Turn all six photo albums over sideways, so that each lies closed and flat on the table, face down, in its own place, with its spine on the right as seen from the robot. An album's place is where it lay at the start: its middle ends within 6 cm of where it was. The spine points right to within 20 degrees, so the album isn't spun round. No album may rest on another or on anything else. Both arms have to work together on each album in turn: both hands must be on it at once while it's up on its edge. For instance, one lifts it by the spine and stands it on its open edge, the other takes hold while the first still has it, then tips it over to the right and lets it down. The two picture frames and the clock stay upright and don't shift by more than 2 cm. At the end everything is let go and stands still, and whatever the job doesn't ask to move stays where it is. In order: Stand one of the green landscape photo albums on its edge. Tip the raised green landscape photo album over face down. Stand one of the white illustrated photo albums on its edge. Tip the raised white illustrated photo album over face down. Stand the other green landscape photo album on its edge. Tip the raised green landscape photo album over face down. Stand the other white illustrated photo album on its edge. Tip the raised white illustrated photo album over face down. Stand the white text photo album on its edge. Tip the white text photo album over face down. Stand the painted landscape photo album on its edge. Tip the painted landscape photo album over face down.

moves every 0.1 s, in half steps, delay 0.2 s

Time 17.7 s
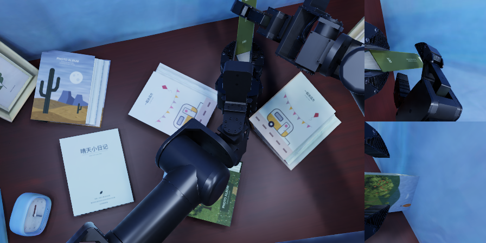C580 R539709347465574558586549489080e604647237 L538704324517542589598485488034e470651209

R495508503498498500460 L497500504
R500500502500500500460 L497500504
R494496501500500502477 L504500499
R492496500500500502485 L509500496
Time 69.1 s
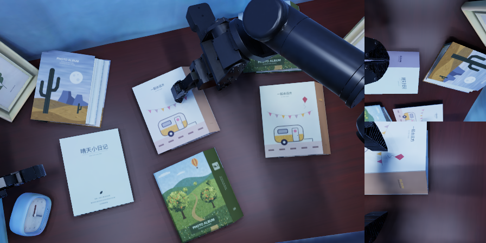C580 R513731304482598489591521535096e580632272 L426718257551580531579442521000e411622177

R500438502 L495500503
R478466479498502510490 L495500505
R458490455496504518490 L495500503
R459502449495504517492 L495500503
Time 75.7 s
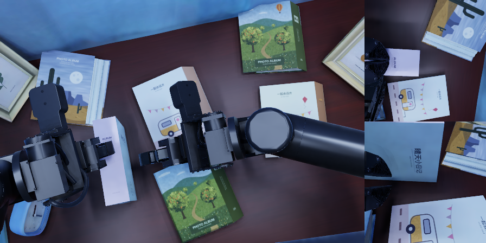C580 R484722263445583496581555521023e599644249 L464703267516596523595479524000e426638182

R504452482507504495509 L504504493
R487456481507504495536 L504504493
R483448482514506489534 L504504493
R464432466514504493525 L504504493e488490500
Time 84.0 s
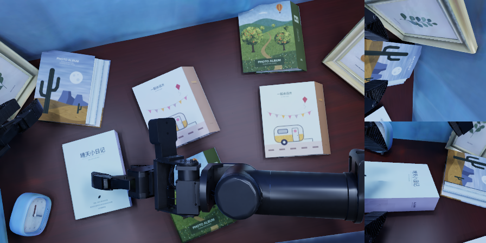C580 R463721255431571514572567519095e589649240 L418713294537557574589455491065e418630180

R498472502 L499496504
R498478502 L497494505
R498480502 L497494505
R498482502 L497496504
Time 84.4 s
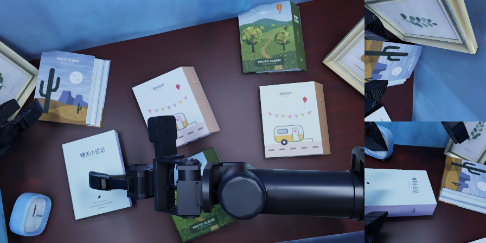C580 R463716255431571514572567519095e590649241 L418713294537557574589455491065e418630180

R498482502 L499496504
R500482502 L499496504
R500486502 L497494505
R500492502 L497496505
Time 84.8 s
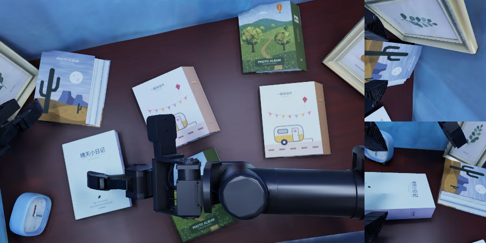C580 R463713255431571514572567519095e591649241 L418713294537557574589455491065e418630180

L499496504
L499496504
L497494504
L497494505
L497496504
L497496504
L497496504
L497496504
L497496504
L497496504
L497496504
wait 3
R496496509500502502500 L502528509507498507507
R494492521 L506558513512496513507
R491490523 L515564505508496510505
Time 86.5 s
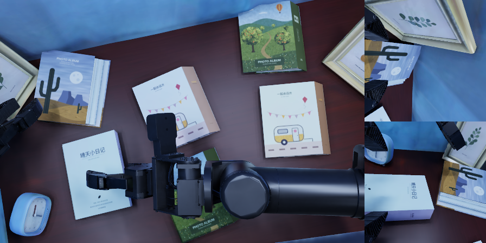C580 R463712255431571514572567519095e591649242 L417713295535556575589456490066e419631180

R489486533500504502500 L518558510
R488484540 L523556519
R488482551498504502500 L525548519
R489482555497506504500 L520536514
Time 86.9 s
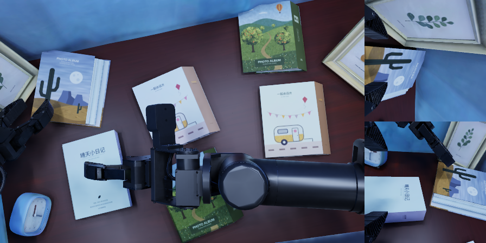C580 R461710260430570514571568517095e590648244 L419725298530554579592463490071e425637184

R491484553499506504494 L503516505500500500460
R494486550500504502494 L497504495498500498460
R494486552498504502493 L495500495500500500460
R495486554497504504495 L493506493498500502460
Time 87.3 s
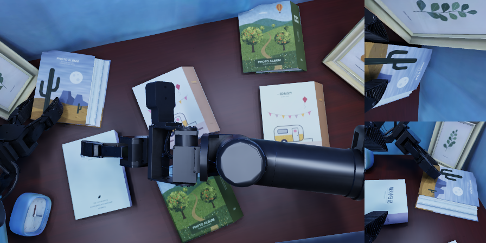C580 R460707270430569515571569513093e589647247 L423730300531553579592461490055e429640189

R496488550499504504495 L500480490498498512460
R499492545 L506452489500498522460
R499494535498504502500 L513446488502502521460
R501494535 L523448486500502518463
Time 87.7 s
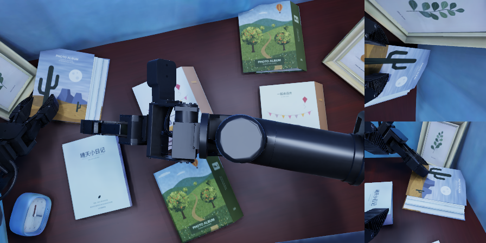C580 R459705281429568516570571510086e588645252 L422724300526555580594468491038e426638184

R501494537500504502500 L531448486500500522468
R501494537 L535452487500502520471e497484455
R501494535498502502494 L544456486500502518474e504490460
R501494537498502502494 L549454489502500521476
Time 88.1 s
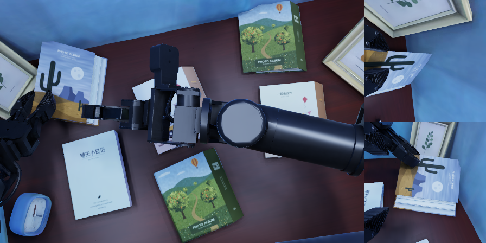C580 R460704287429568517570571508085e587644254 L426714299519557580598482490026e423634175

R502494539500504502495 L551456492502502519477
R502496541500504502495 L549456491503500525478
R503496545498504502500 L549452491504498533480
R504492554498504502495 L554458494503500535480
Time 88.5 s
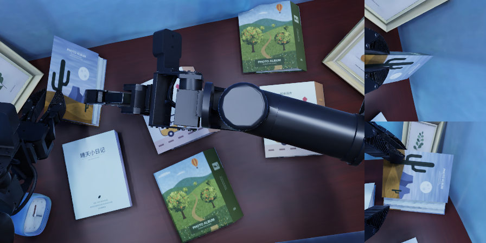C580 R461703294428567517569572505079e587643257 L434705297508558581600498491021e423632169

R501490555497504504500 L551468498503500535481
R501492555499506504500 L549478502503498535490
R502494553500506502500 L550484504505498536490
R499494547498504502500 L550494504504500533490
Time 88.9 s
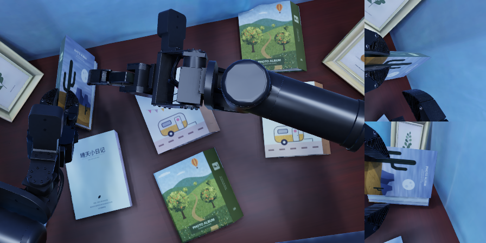C580 R462702304428567518568573502074e585641261 L442699295490557581597525494019e425633168

R498494542 L546502503503500527490
R499496535500502502500 L536502505502500521490
R499496526 L526506503500500518490
R498496520498502502500 L520506504501500515490
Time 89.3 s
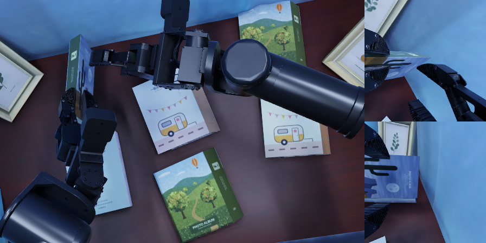C580 R462701314427566519567574499074e583638264 L450699295475552582587549496018e431639172

R496496518 L520506504502502511490
R497498516 L516506501502500511490
R495498513 L514506501502500511490
R495496513500502502500e499488516 L516506501500500510490
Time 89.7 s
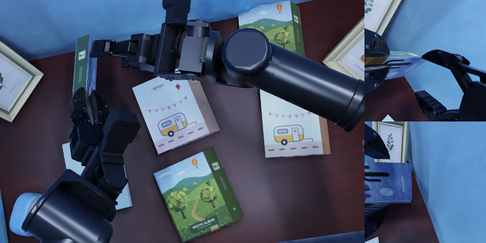C580 R462701317427566519567574498074e582637266 L453699296471548583583556496018e434641175

R495496513e499488516 L514506501500500510490
R502502509 L508504500
R502502502
hold
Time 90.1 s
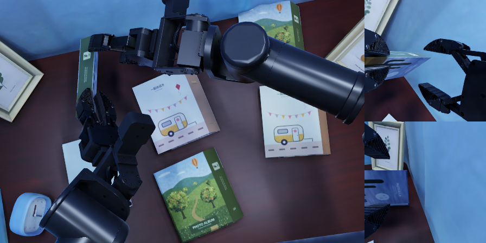C580 R462700320427565519566575497074e581635268 L456700296467546583579562497018e437643177

hold
R481520504 L500504500
R462536509 L500506500
R453540509 L502506500
R457538510
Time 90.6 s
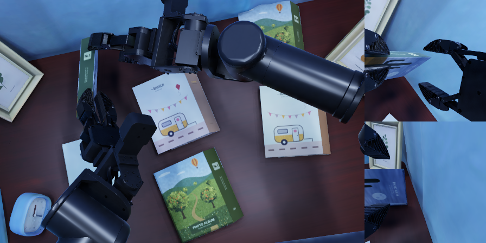C580 R458704321427565519566575497074e576635269 L456701296467546583578562497018e437643177

R474526509
R487514504
R495504503500500500460
R496502499500500500460
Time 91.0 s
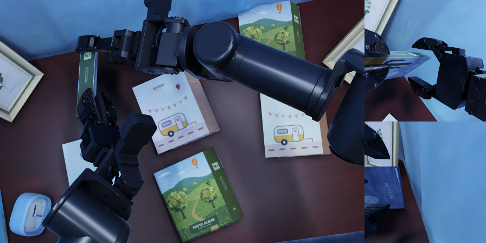C580 R453709322427565519566575497074e567633269 L456701296467545583578562497018e437643177

R496500497500500500460
R500502498500500498479
R503506496500500498484
R503506496500500500485
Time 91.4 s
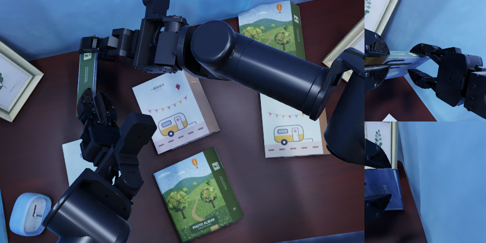C580 R452708322426565519566575497042e566633269 L456701296467545583578562497018e437643177

R503506496500500500485
R503506496
R503506496
R500506498
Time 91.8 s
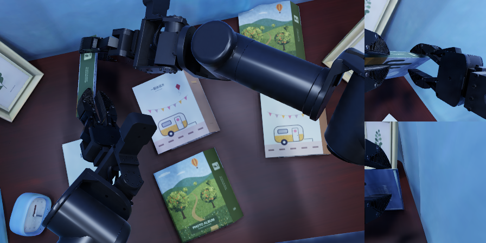C580 R452708322426565520566575497041e566633269 L456701296467545583578562497018e437643177

R500506498
R503506496 L500500500500500500540
R503506496 L500500500500500500540
R501506496 L498500500500500500540
R501506496500500498487 L496496501500500500533
R503506496500500498487 L498496502500500500521
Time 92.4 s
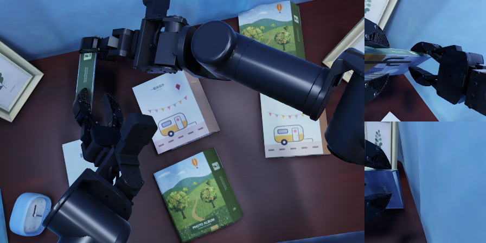C580 R452708322426565520565576497040e566633269 L456702296468546583579562496054e437643177

R503508496500500498487 L495494503502498502512
R503508496 L495494503
R501508496 L495494503
R501508496 L495494503
